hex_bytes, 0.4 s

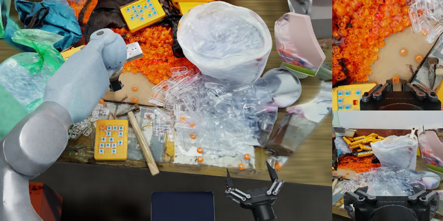R 210 1062 294, -17 28 95, 98 -2 18, 104. L -163 1162 569, -7 99 16, 40 17 -90, 16. Camera 1205, 0 92 39, 100 0 0

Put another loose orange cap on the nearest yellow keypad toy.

800800800800800800000657B326DB80B87CB0FE2C
